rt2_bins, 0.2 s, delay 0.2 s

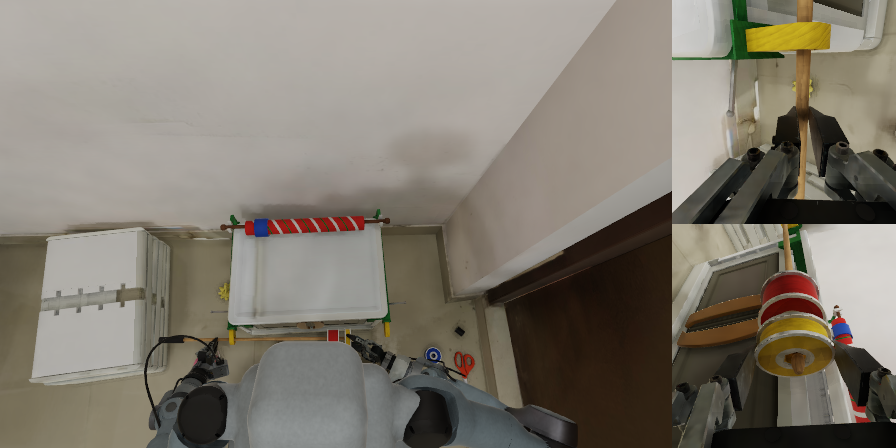R 177 -87 279, 47 87 -12, 23 1 97, 61. L 169 346 274, 70 -7 -71, -71 -2 -70, 10. Camera 65 -25 1568, 37 -1 -93, 0 -100 2

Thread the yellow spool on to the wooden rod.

0 129 135 128 128 129 129 204 128 127 128 128 128 129 255
